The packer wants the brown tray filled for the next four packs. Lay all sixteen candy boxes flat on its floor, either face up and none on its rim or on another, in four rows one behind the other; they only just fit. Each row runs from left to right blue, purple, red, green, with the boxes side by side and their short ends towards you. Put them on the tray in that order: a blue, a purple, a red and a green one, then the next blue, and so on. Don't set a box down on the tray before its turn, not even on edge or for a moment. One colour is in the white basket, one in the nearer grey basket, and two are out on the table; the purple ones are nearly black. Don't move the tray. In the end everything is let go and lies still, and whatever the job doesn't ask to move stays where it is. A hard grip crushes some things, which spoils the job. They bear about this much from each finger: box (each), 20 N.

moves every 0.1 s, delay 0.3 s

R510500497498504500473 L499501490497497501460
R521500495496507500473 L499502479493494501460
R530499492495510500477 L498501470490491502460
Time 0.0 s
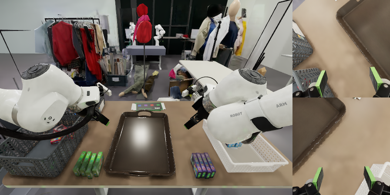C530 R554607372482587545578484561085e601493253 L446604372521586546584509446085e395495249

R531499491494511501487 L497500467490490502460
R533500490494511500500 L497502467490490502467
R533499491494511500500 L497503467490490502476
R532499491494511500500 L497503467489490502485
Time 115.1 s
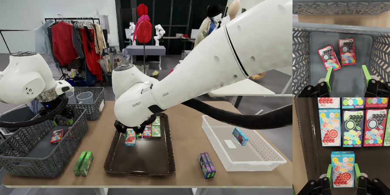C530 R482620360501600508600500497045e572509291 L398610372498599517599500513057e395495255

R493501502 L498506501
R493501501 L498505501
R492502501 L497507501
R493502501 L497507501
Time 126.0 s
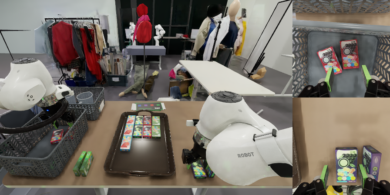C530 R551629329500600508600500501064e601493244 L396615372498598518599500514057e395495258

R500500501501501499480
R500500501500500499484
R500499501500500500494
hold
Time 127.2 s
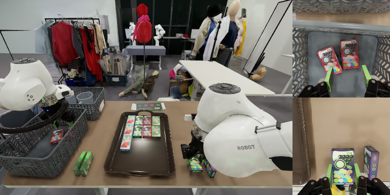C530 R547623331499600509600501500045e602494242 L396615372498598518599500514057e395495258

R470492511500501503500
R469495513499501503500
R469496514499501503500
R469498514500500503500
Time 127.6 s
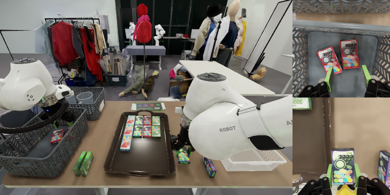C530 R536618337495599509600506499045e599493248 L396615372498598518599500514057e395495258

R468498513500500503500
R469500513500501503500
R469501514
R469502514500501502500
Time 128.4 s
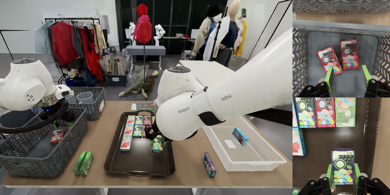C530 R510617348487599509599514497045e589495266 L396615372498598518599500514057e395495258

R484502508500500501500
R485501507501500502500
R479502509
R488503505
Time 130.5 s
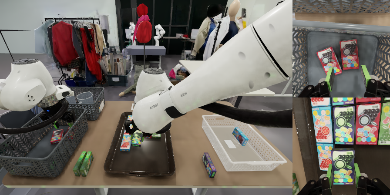C530 R489621357480598509598520496045e579502283 L397617373498598517599500514054e395495260

R499510500 L502516504
R498506502 L501512502
R497503505 L501511501
R498500504500501500507 L501506500
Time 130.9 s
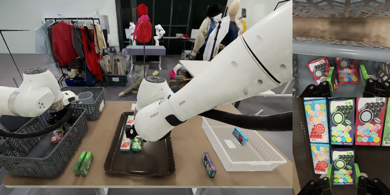C530 R489627356479597509598521497045e578503285 L398627377498598517599499514051e396496270

R499501502500500500507 L500502500
R500500499500500500505 L500499500500500500493
L500499500500500500493
R503491500500500500506 L500499500500500500495
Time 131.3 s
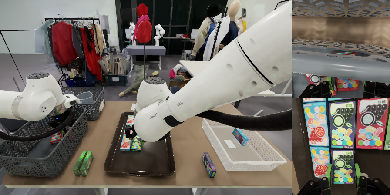C530 R488628357479597509598521497050e577504286 L398630377498598517599499514051e397497273

R506482500500500500506
R519482500500500499500 L500488499
R528489499500499498500 L501476499
R529496499 L501465499499501501500
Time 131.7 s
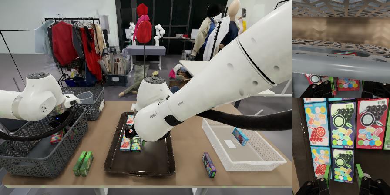C530 R489626358479597509598521497056e578503285 L398630377498598517599499514045e397497272

R522496499499500499500 L501464499
R519495499 L501465500500501502500
R512497500 L501480499
R513497500500499499500 L502480497500501502500
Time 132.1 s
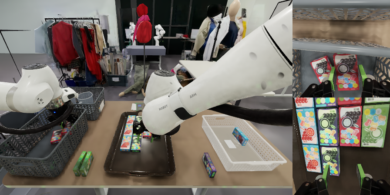C530 R499622358481598509598519497058e582500279 L398620378498598517599500513045e396496266

R515497499 L502474499
R522496500 L503461499499502502500
R515497500 L502474498
R515497499 L509482498
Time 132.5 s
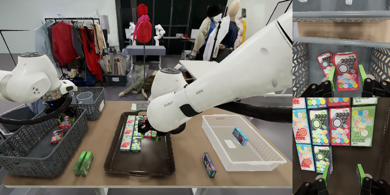C530 R505620358482598509598518498058e585498277 L399610378496598518599502512045e396495260

R519496500500500499500 L516480498500501502500
R522495500 L517476497
R523495499 L520483494500501502500
R526495499500499499500 L524492494500501502500
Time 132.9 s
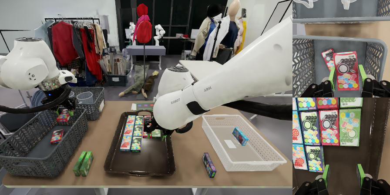C530 R512619359483598509598517498058e587497273 L402599377495598517599503510045e396495254

R534494500 L533496494500501502500
R532493499500499498500 L532497493500501502500
R530494499 L530502494500501502500
R531495501500499498500 L531503494
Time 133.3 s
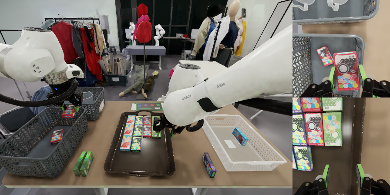C530 R523617359485598509599515498058e590495268 L412592375493598517599506508045e396495251

R532494501 L533503495500501502500
R531494499 L532503495
R531494499499500499500 L532503495499501502500
R531494500499499498500 L531503495
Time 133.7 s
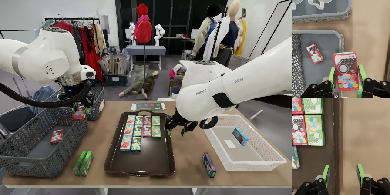C530 R536615360487599509599513499058e594494262 L425592372491598518599508507045e398495251

R530494501 L532503496500501502500
R531494500500499498500 L532503495
R532494499 L532503494500501502500
R531493500 L531503495
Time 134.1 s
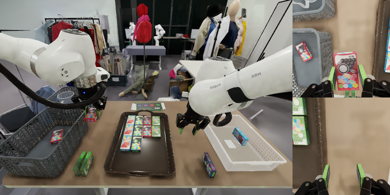C530 R549612360489599508599511499058e597493257 L439594370489598517599510505045e400495254

R532494500500500498500 L532504496500501502500
R531495500 L532505496
R531495500500499498500 L531506495500501502500
R532496500 L531508495
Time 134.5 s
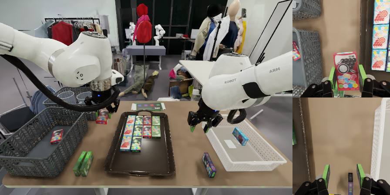C530 R562609360491599508600509500058e600493253 L453595367488598517599512503045e403495257

R532497500500499498500 L531510495500501502500
R531498500 L531511496500502502500
R531499500500499498500 L529513496
R533500500 L529515496500501502500
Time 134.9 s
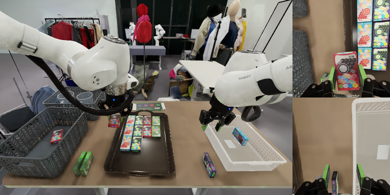C530 R575608361493599508600507500058e602493249 L466598364486597518599514501045e406496263

R532502500500499498500 L528517496
R531503500 L528518497500501502500
R531504500500500498500 L526518497
R531504501 L527519497500501502500
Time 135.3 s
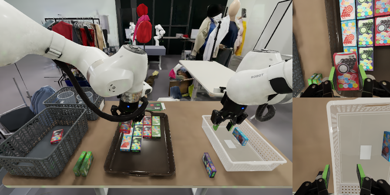C530 R588607361496600508600504501058e603493247 L478604362484597518599516499045e411498271

R529504502500499498500 L525517497
R524505502 L521514498
R519504502 L516511499500501501500
R510502501 L509506499
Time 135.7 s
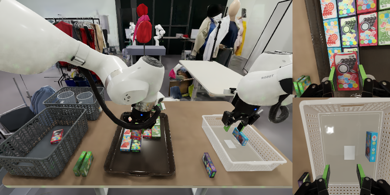C530 R601609361498600508600502502058e604493248 L490611360483597518598518497045e416501279

R508501501 L508505499
R509501501500499499500 L507504500
R511502501 L509506499
R509502501 L508506499
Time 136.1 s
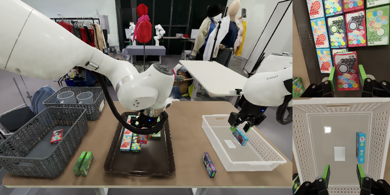C530 R608610362498600508600501502058e605493249 L495616359482597518598519496045e419504284

R507501501 L506505500500500501500
R508501501 L506504499
R508501501500500499500 L507505499
R506502501 L506504500
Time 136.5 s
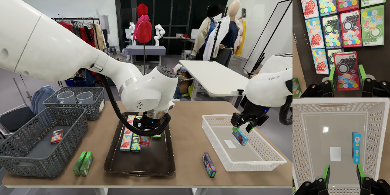C530 R611611362499600508600501503058e605493249 L498618359482597518598519496045e421505286

R503501501 L503502501
hold
hold
hold
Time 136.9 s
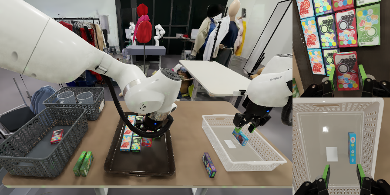C530 R614611362500600508600500503058e605493250 L501619358481597518598520496045e422506287

hold
L501508498500500501500
L501515497
L502518497
L501515500501500500500
L500512501
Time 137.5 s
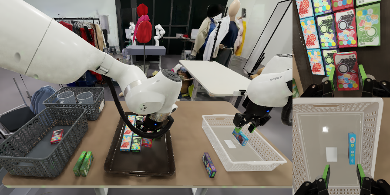C530 R614611362500600508600500503058e605493250 L501621358480596518598521496045e423507288

L501511500
L499507503
L497503505
L498501504500500500506
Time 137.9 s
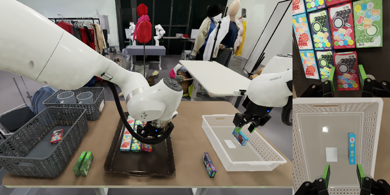C530 R614611362500600508600500503058e605493250 L501627357479596518598522497045e425508290

L500500501500500500506
R498507507 L501500500500500500505
R496513513501499500500
R494520517 L495491498500500499507
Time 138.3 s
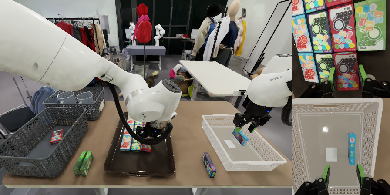C530 R614611362500600508600500503058e605493252 L500628359479596518598522497051e425509291

R493520515 L491481495500500499507
R496515508 L480480488499500498505
R498512504 L473486482498500497500
R499507500 L470493481498500496500
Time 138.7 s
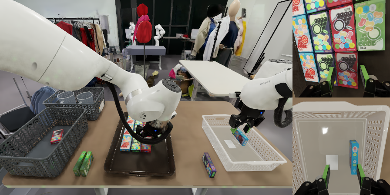C530 R613617367500600509600499504058e604493258 L500626359480596518598521497055e424508289

R499505500 L471492482498500495500
R498504499 L472492481498500496500
R498505499 L471493481498500496500
R496505499 L471494482499500496500
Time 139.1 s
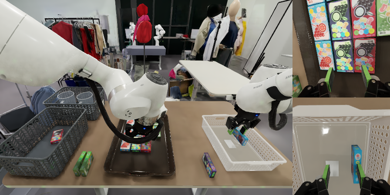C530 R612621369500600509600499504058e604493263 L489621353483597516598518497058e417501279

R494505499 L471493481499500496500
R485505498 L470494481499500496500
R477505497 L470495482498500496500
R472504496 L471496482498500496500
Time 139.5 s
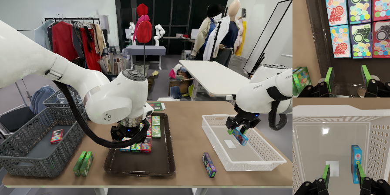C530 R612621369500600509600499504058e604493263 L478617345488598514599513497058e409497265

R474503495 L472495482499500496500
R492499494 L472495481499500496500
R506493494 L470495481499500497500
R509494494 L483498489
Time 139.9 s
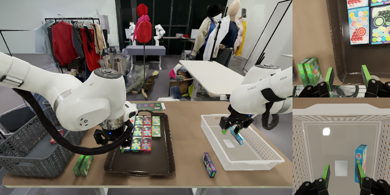C530 R603622368500600509600499504058e603493262 L465615338492599512600508497058e402495251

R509495493 L486497490500500498500
R509495494 L485498490
R512493492 L479497487499500498500
R507495494 L489497491
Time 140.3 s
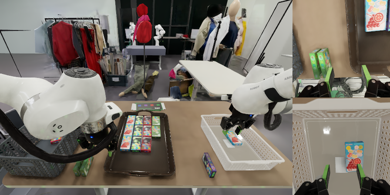C530 R604620367500600509600500503058e603493259 L456613332495599511600505497058e395496239

R504497495 L494499494499500498500
R505498496 L493500495
R506496496 L490499494499500498500
R505496496 L492498494
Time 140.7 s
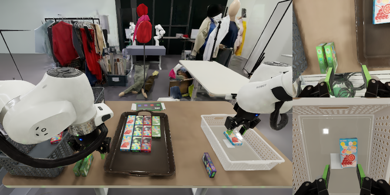C530 R608618365500600509600500503058e604493256 L450612329497599510600503497058e391498232

R503497496 L493499495499500498500
R504498496 L494500495
R504497496 L494499495
R504497496 L494499495500500498500
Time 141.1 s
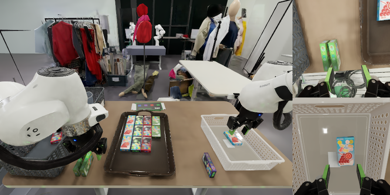C530 R610617364500600509600500503058e604493255 L447612327498600509600502498058e389499229

R502498497 L496499496
R500500498 L498500498
hold
hold
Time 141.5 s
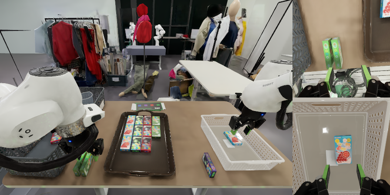C530 R612616363500600509600500503058e605493254 L445612326500600509600500498058e387500227

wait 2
L503507506
L506514512
L507521517
L506521516
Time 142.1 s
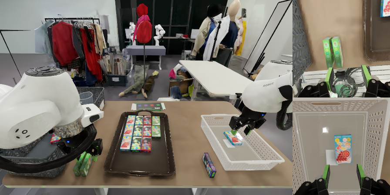C530 R612616363500600509600500504058e605493254 L445612325501600509600499498058e387500227

L503516510
L501512504
L500507501
L499505501
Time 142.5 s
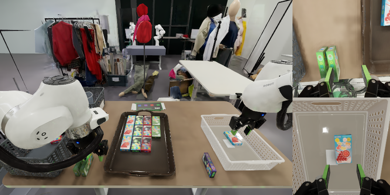C530 R612616363500600509600500504058e605493254 L447620331501600508600499498058e392497237

L499504501
L500504501
L502504501
L504504501
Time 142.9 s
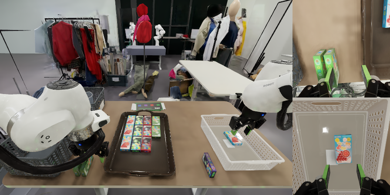C530 R612616363500600509600500504058e605493254 L448622331501600509600499498058e394496240

L512504500
L519505500
L524503499
L522501499
L506495498
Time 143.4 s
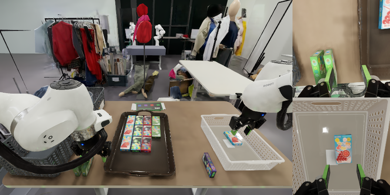C530 R612616363500600509600500504058e605493253 L451622332501600509600499498058e395496241

L490492495
L479491494
L481491494
L485493494
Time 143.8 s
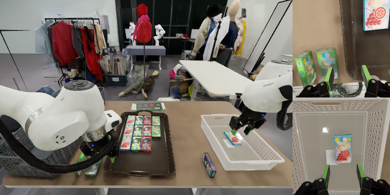C530 R612616363500600509600500503058e605493253 L457622331501600509600500498058e397496244

L491497497
L492496497
L493497497
L491496497
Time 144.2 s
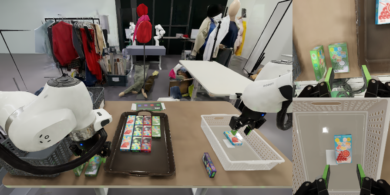C530 R612616363500600509600500503058e605493253 L450619329501600509600499498058e392497237

L492496497
L493497498
L493496498
L493497498
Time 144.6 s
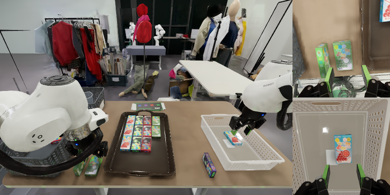C530 R612616363500600509600500503058e605493253 L447618328501600509600499498058e391498233

L495498498
L498499499
hold
hold
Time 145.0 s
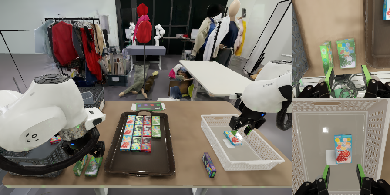C530 R612616363500600509600500503058e605493253 L445617327501600509600499498058e389499231

L501505505500500500494
L502512510500500500494
L503520512500500500495
L502523509
L501521504
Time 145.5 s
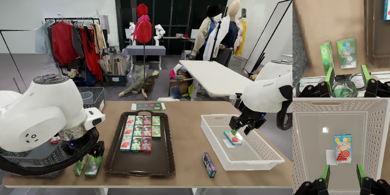C530 R612616363500600509600500503058e605493253 L445618328501600509600499498054e390498232

L499519502
L499515501
L500512501
L500507501
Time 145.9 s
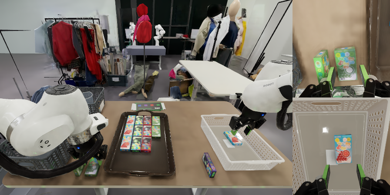C530 R612616363500600509600500503058e605493253 L446627331501600508600499498051e395496242

L500504501
L499502501500500501493
L499502501500500501493
L500501501500500500495
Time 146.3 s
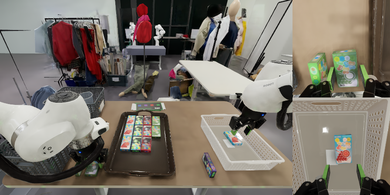C530 R612616363500600509600500503058e605493253 L446631331501600508600499498051e397495245

hold
L500489500
L500478501
L507467502500500502500
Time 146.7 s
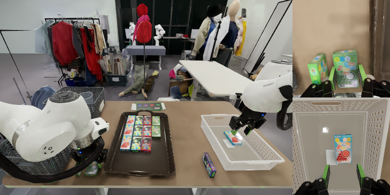C530 R612616363500600509600500503058e605493253 L446631331501600508600500498045e396495244

L515464504500500504500
L525476508500500505500
L527486511500500504500
L529498512499500503500
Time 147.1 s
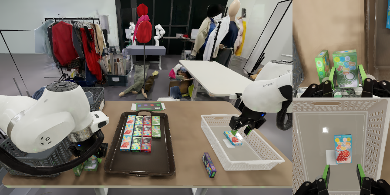C530 R612616363500600509600500503058e605493253 L449620332499600509600501497045e396496242

L529498514500500503500
L530499513500500503500
L530501512500500503500
L530502513500500503500
